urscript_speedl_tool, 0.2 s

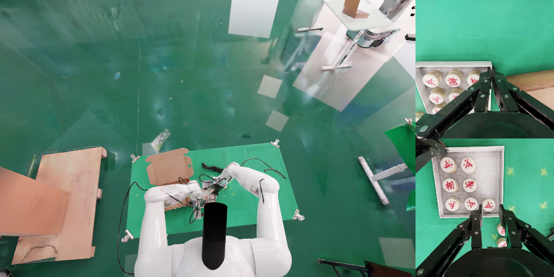R 12 1391 335, -25 97 -2, -6 0 100, 30. L -92 1423 238, 0 100 -3, -100 -1 -7, 2. Camera 1442, -2 88 48, 100 2 0

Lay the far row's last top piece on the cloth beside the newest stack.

speedl(in_tool([0.019, -0.011, 0.029, 0.00, 0.00, 0.00]), a=5) # right
rq_move(178) # right
speedl(in_tool([0.000, 0.000, 0.000, 0.00, 0.00, 0.00]), a=5) # left
rq_move(255) # left
